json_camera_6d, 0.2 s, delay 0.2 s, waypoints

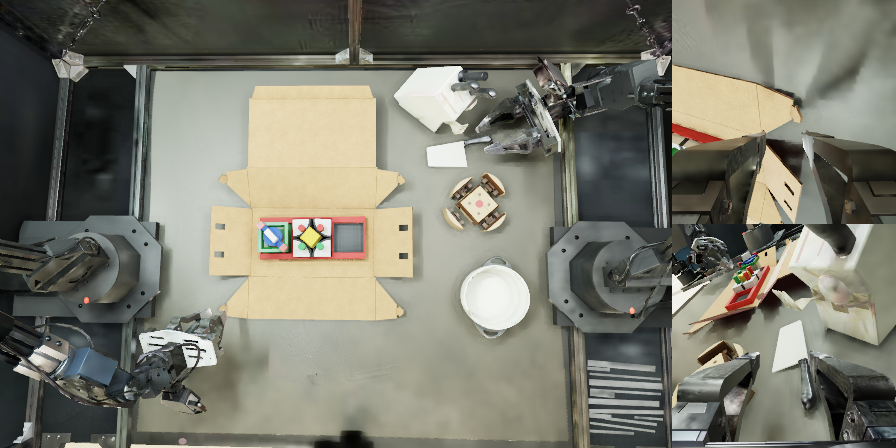R 284 -162 823, -91 31 27, -14 -85 50, 45. L -223 168 801, 35 -27 90, -93 5 37, 27. Camera 860, -3 -10 -99
{"right": {"position": [0.284, -0.162, 0.823], "rotation": [-0.389, -0.417, -0.822, -0.140, -0.855, 0.500], "gripper": 0.045}, "left": {"position": [-0.223, 0.168, 0.801], "rotation": [0.142, 0.961, 0.237, -0.927, 0.045, 0.372], "gripper": 0.027}}

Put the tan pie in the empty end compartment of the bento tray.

{"right": {"position": [0.283, -0.160, 0.745], "rotation": [-0.479, -0.436, -0.762, -0.039, -0.857, 0.514], "gripper": 0.046}, "left": {"position": [-0.223, 0.168, 0.801], "rotation": [0.149, 0.960, 0.237, -0.929, 0.054, 0.366], "gripper": 0.028}}
